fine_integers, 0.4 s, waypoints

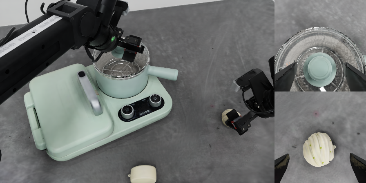R 260 -307 48, 35 18 -92, 42 -91 -2, 87. L 443 -9 176, 51 -35 -79, -57 -82 0, 65. Camera -41 33 620, 60 -11 -79, -18 -98 0
26012,-30709,4784,-29157,-6344,-5870,8746,44271,-883,17636,26686,-8351,9219,6540

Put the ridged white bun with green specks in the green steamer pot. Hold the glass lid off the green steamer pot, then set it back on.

27341,-30269,1920,-29235,-6215,-5991,8616,44459,-1011,17949,26604,-8322,9369,6458
